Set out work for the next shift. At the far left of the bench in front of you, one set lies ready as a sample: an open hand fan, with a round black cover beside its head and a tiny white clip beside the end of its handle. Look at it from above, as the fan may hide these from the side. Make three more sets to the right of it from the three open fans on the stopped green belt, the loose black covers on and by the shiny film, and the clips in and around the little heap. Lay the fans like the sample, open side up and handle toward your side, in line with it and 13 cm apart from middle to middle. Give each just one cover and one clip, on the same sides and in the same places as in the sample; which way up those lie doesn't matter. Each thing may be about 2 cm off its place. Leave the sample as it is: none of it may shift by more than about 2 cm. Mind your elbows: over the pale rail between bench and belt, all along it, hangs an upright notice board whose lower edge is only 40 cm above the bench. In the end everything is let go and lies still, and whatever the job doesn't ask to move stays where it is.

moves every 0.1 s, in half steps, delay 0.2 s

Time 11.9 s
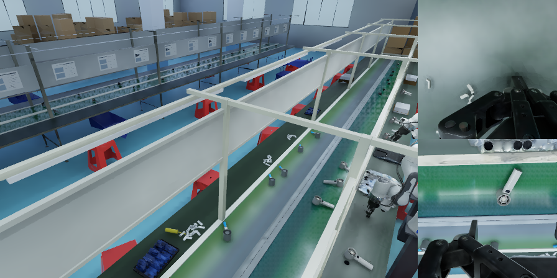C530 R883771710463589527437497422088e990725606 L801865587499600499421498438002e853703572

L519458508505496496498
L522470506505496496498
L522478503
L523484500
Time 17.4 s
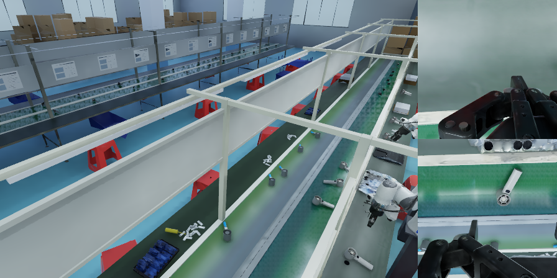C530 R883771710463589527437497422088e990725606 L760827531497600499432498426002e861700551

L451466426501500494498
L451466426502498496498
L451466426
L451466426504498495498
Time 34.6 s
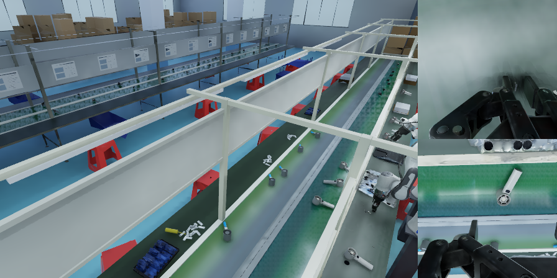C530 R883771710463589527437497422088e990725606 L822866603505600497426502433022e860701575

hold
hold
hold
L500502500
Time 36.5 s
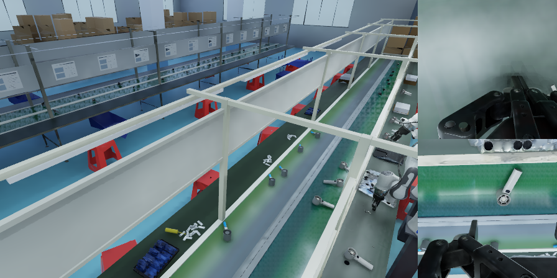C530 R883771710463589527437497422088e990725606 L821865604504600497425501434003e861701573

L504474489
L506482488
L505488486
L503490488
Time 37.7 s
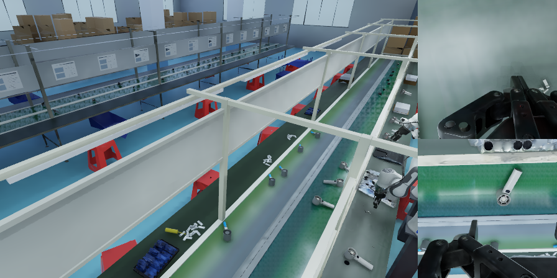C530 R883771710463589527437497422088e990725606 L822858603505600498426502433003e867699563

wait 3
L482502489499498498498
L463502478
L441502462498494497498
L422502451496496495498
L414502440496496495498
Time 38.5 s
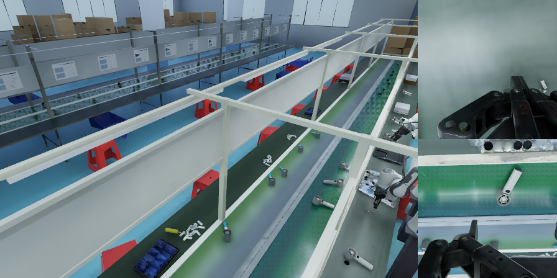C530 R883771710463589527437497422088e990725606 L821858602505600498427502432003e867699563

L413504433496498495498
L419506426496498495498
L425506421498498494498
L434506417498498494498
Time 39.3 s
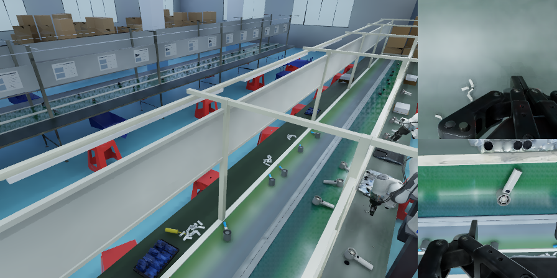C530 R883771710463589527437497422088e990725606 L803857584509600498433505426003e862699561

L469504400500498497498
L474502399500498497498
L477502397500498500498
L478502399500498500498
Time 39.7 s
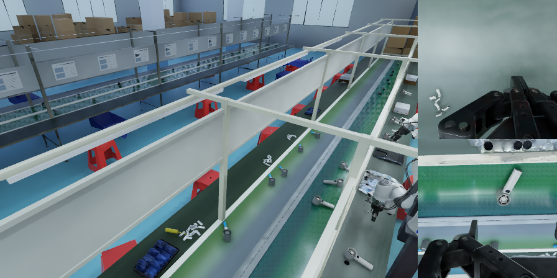C530 R883771710463589527437497422088e990725606 L799857569510600500436506423003e860700558

L480504407
L482504423499500498498
L484514439
L484524452
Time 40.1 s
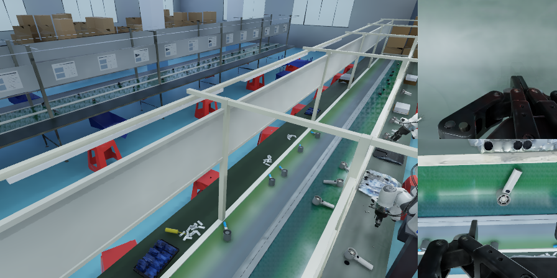C530 R883771710463589527437497422088e990725606 L797857556510600501439507421003e860700555

L484530459499504498498
L482530463
L481528465
L480528470
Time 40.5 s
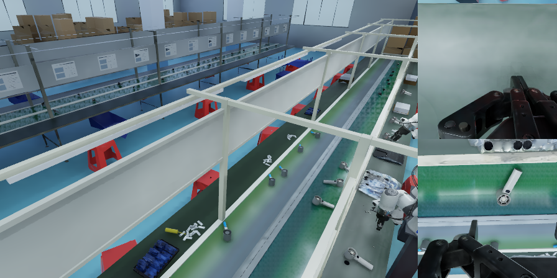C530 R883771710463589527437497422088e990725606 L797859552511599502439508421003e858700556

L479528476
L480528480
L480528480
L480522480
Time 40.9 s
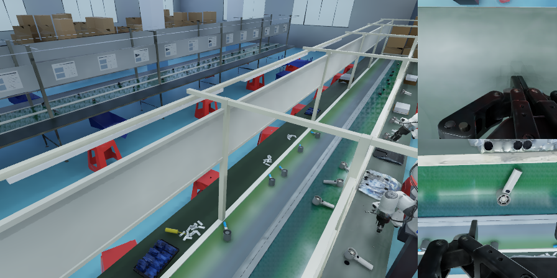C530 R883771710463589527437497422088e990725606 L797862550512599502439509421003e853701559

L480516480
L478512481
L479508483
L479508483
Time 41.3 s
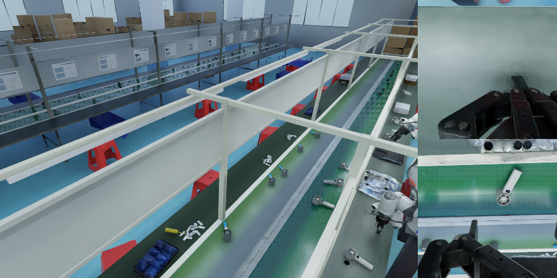C530 R883771710463589527437497422088e990725606 L797864549512599502439509421003e850702561

L481508485
L485508487
L490506490
L495504494
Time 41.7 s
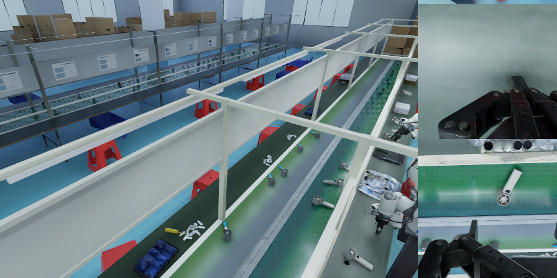C530 R883771710463589527437497422088e990725606 L796864548511599502439508421003e849703561

hold
hold
hold
hold
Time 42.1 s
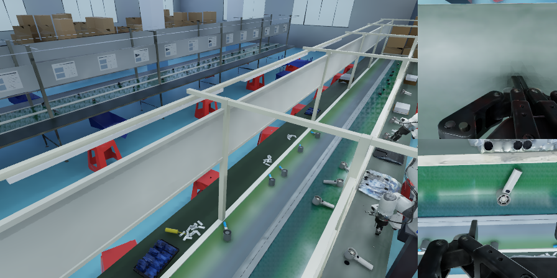C530 R883771710463589527437497422088e990725606 L795865547510599500438507422003e847704562

hold
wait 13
L504500502502498499520
L503500500502498499520
L501498502502498499517
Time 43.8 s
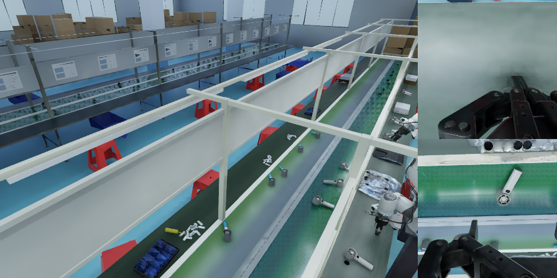C530 R883771710463589527437497422088e990725606 L795865547510599500438507422004e848703562

L501498502502500499508
L501480504
L502462506502502499500
L505456529500516497495
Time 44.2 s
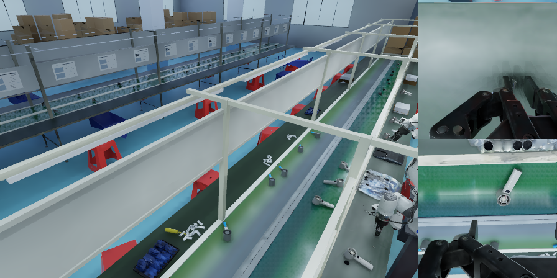C530 R883771710463589527437497422088e990725606 L795865547510600501438507421022e848703561

L510458556502526496495
L513472580502536496500
L516486591502542493500
L516494593500546493500
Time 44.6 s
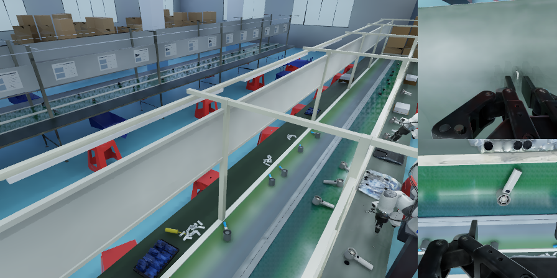C530 R883771710463589527437497422088e990725606 L794861549510599501433507426017e854701558

L515500592500550493500
L514502587500552493500
L514502585501554494500
L516502583502552499500
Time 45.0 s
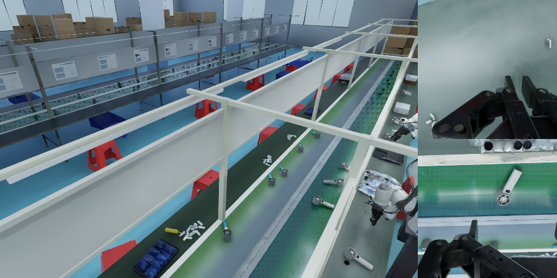C530 R883771710463589527437497422088e990725606 L796858565512599500417510445017e857700559

L517502585504552502500
L518502587504552505500
L520502588506552508500
L518502587506548511500
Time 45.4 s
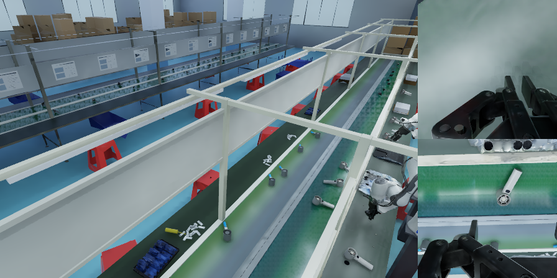C530 R883771710463589527437497422088e990725606 L799858577512599498406511468017e858700562

L518504579506544511500
L516504563504536509500
L513504553503530508500
L508504544503526508500
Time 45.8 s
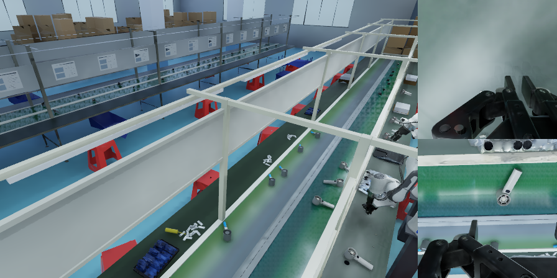C530 R883771710463589527437497422088e990725606 L801858590508600499401508492017e859700565

L508504540503522508500
L507504535502520506500
L507504530501516504500
L505504524501512504500
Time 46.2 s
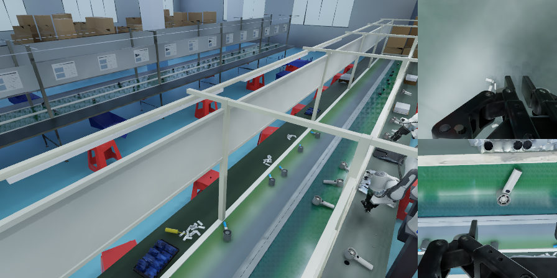C530 R883771710463589527437497422088e990725606 L802858595505600499400505504017e860700566

L504504522501510504500
L504506522501512504500
L505506524501514504500
L504506522501512504500
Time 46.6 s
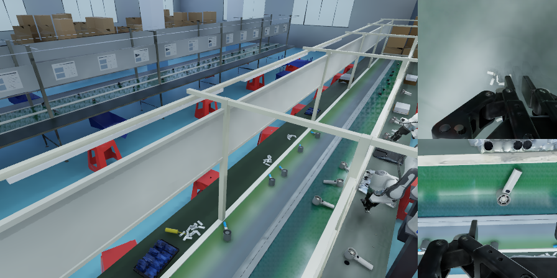C530 R883771710463589527437497422088e990725606 L803858598504600500401504510017e860700567

L503506518500508503500
L503506510500506503500
L502508509
L500508507
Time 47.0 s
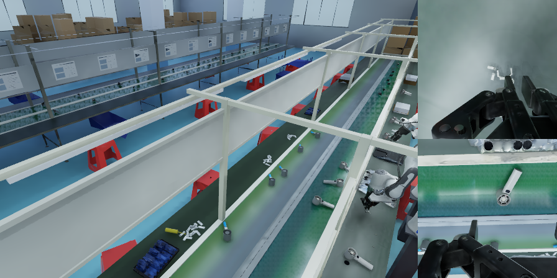C530 R883771710463589527437497422088e990725606 L804858600503600500401503514017e860700567

L500508507
L502508506
L501508502
L499506498
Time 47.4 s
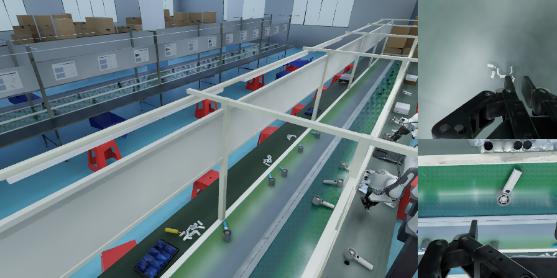C530 R883771710463589527437497422088e990725606 L804858601502600500401502515017e861700567

L498506497
L496504498
L496502498
hold
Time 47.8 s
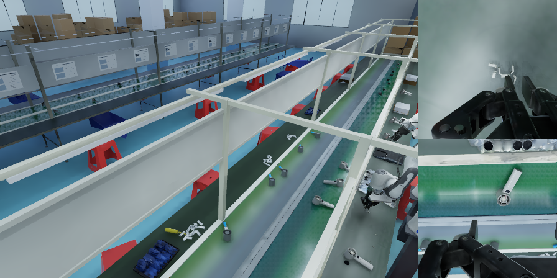C530 R883771710463589527437497422088e990725606 L804859602502600500401502516017e860700568

L496498501
L497498502
L497498502
L497498502
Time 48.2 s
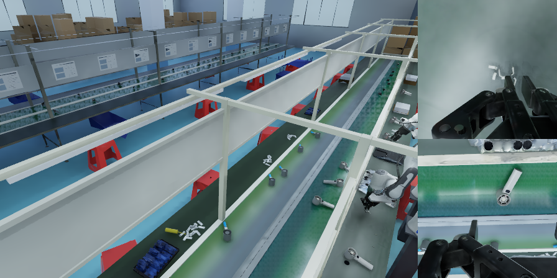C530 R883771710463589527437497422088e990725606 L804859601502600500401502516017e860700568

hold
hold
hold
hold
hold
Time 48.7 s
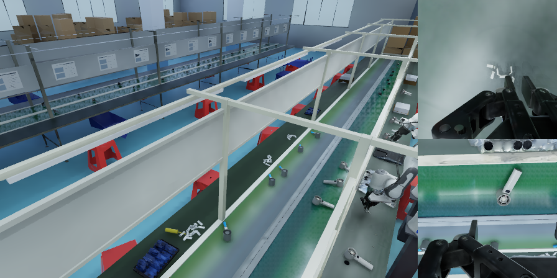C530 R883771710463589527437497422088e990725606 L804859602501600500401501516017e860700568

L501504494
L501508492
L500512490
L499514488
L497516487
L497516490
L496518488
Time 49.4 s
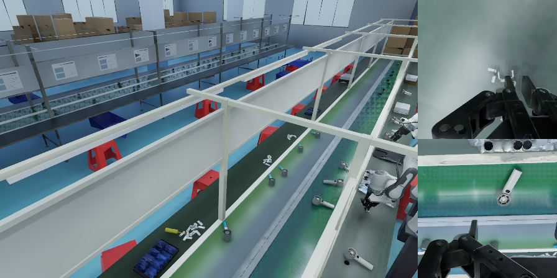C530 R883771710463589527437497422088e990725606 L804860600502600499401502515017e859701569

L496518488
L496516488
L497516490
L497516492
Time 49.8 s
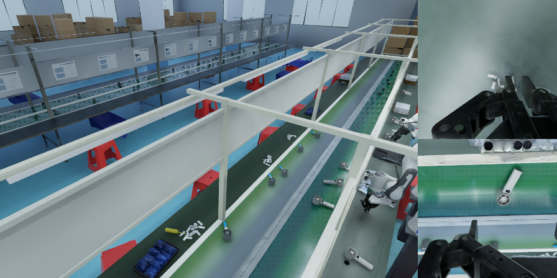C530 R883771710463589527437497422088e990725606 L804862599502600499401502515017e857701571

L498514494
L499514498
L498512501
L497510502
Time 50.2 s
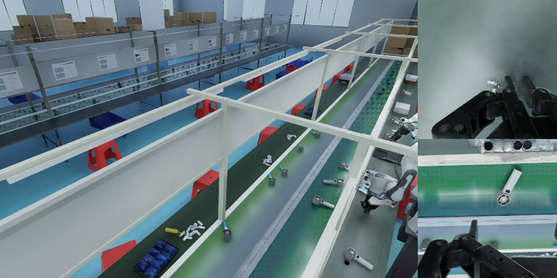C530 R883771710463589527437497422088e990725606 L804864597502600499401502515017e855702573

L496510501
L496510501
L496510501
L496510501
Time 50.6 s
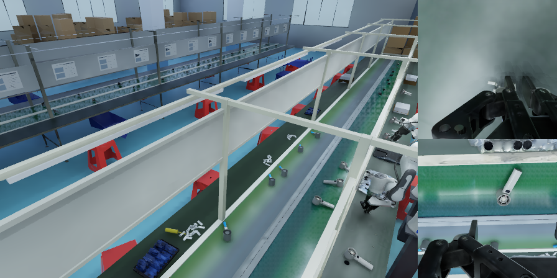C530 R883771710463589527437497422088e990725606 L804865598502600499401502515017e854703575

L494510499
L496512498
L496514498
L498514497
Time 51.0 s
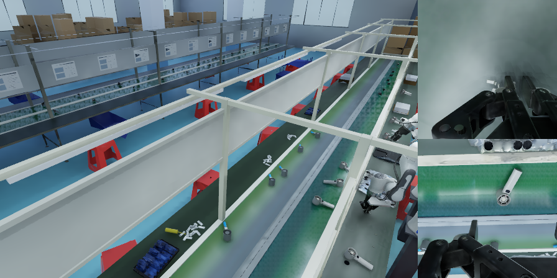C530 R883771710463589527437497422088e990725606 L804866599502600500401502515017e854703576

L498516497
L500500500
L500500500500500500500
hold
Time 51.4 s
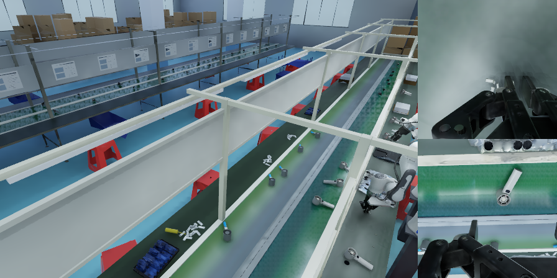C530 R883771710463589527437497422088e990725606 L803866599501600500401501515017e854703576

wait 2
L502502499
L502504499
L502504499
L500504500500500500483
L502506499500500500483
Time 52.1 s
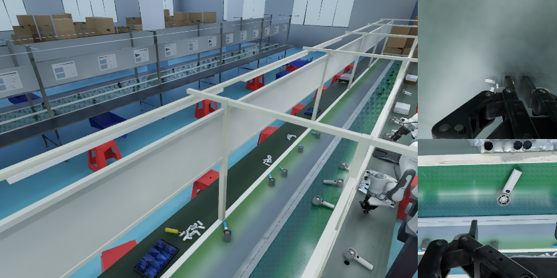C530 R883771710463589527437497422088e990725606 L803866599501600500401501516017e854703576

L502506499500500500486
L500504500
L500504500
L500504500
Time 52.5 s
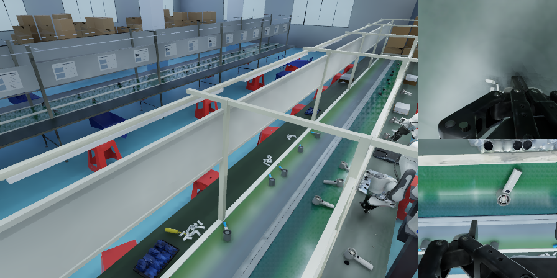C530 R883771710463589527437497422088e990725606 L803866599501600500401501515002e854703576

L500494500
L500484500
L500470500
L500454500
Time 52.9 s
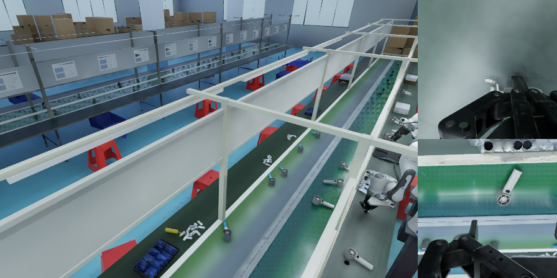C530 R883771710463589527437497422088e990725606 L803866599501600500401501515002e854703576

L504448502
L510446503
L512458503
L516470501
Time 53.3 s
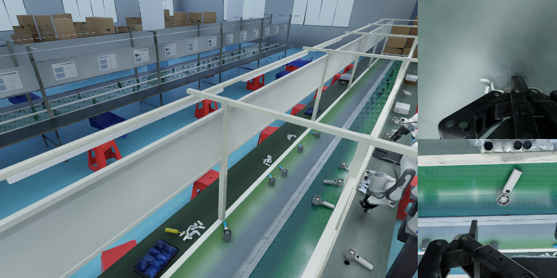C530 R883771710463589527437497422088e990725606 L801863599500600499401500516002e855702573

L518480497
L521486494
L520486493
L516486495
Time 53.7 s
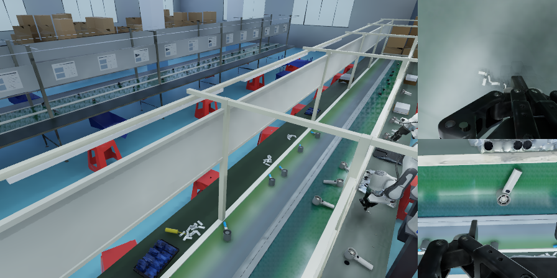C530 R883771710463589527437497422088e990725606 L801860600500600500401500516002e858701570

L510488500
L507492502
L502498503
hold
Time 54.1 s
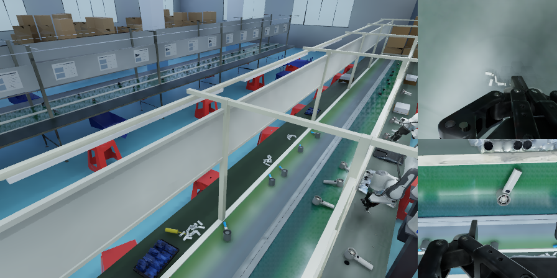C530 R883771710463589527437497422088e990725606 L803858599501600500401501516002e860700567

L498504501
L497504500
L497504500
L496504498
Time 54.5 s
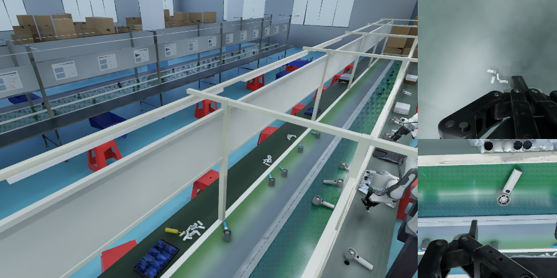C530 R883771710463589527437497422088e990725606 L804858599501600501401501516002e861700566

L496504498
L497504500
L497504500
L497504500
L496504501
L496502501
L494500502
L494500502
L494500502
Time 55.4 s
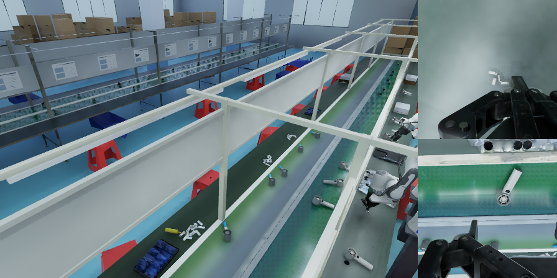C530 R883771710463589527437497422088e990725606 L804858599502600500401502516002e861700566

hold
hold
hold
hold
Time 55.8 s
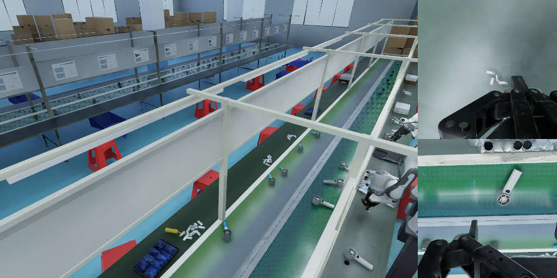C530 R883771710463589527437497422088e990725606 L803858599502600500401502516002e860700567

hold
L509498483498490494498
L516498465496482488498
L527498439494470479498
L533496422493464475498
L537490414491460472498
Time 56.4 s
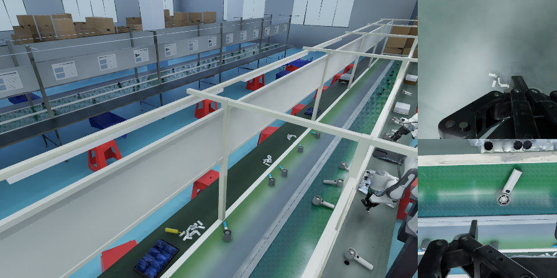C530 R883771710463589527437497422088e990725606 L804859598503600499401503513002e860700567

L540486414491458472498
L539484420489458473498
L535484428489462476498
L531486441491470482498
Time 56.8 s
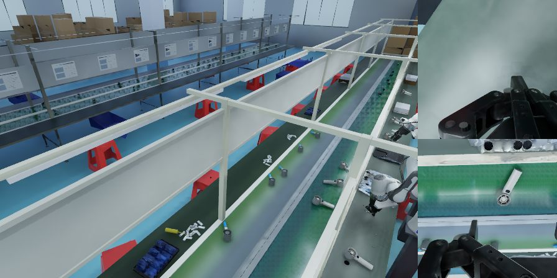C530 R883771710463589527437497422088e990725606 L809860584518598495402518491002e860700564

L524496456492478486498
L519506468494484489498
L516512475496488491498
L515516476496490491498
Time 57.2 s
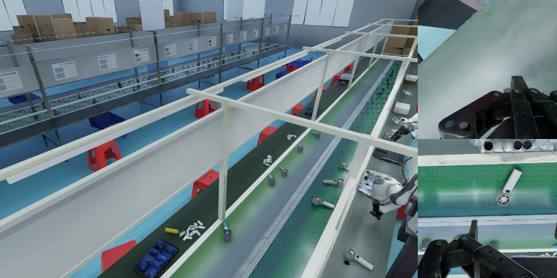C530 R883771710463589527437497422088e990725606 L813860576527596494406525476002e859700562

L513516480497492492498
L507518487498494494498
L502518493499494496498
L500520497
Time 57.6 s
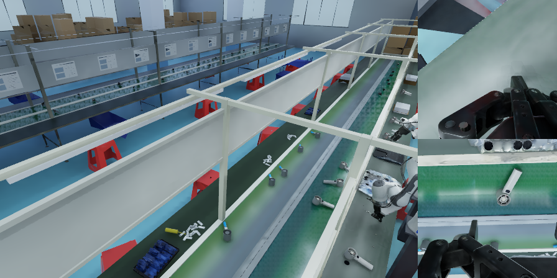C530 R883771710463589527437497422088e990725606 L814862573530595493408527472002e857700563

L497518500
L497514502
L498510504
L498506504
